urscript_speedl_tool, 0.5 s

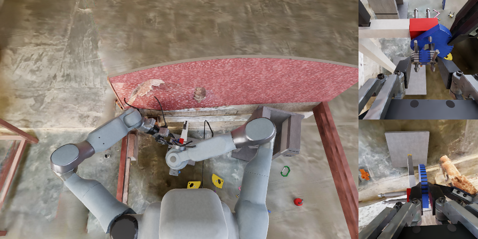R -15 1150 328, -3 91 41, -98 -11 17, 11. L -34 1162 377, 69 70 -18, -25 0 -97, 40. Camera 1549, 0 91 40, 100 0 0

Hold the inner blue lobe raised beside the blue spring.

speedl(in_tool([-0.016, 0.002, -0.018, 0.00, 0.00, 0.00]), a=5) # right
rq_move(242) # right
speedl(in_tool([0.000, 0.000, 0.000, 0.00, 0.00, 0.00]), a=5) # left
rq_move(255) # left
